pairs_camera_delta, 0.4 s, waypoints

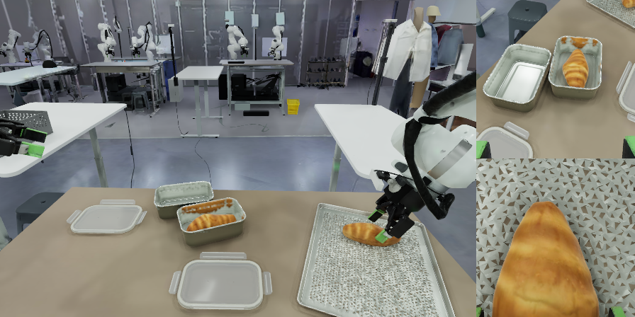R 385 201 789, -47 76 45, 19 -41 89, 83. L -408 -29 593, 78 24 58, 49 36 -80, 83. Camera 544, -1 -91 -42

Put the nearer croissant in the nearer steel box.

R: position x=-5 y=+8 z=+6 rotation rx=+0.2 ry=+0.2 rz=-0.1 grip=+1 | L: position x=+0 y=+0 z=+0 rotation rx=+0.0 ry=+0.1 rz=+0.0
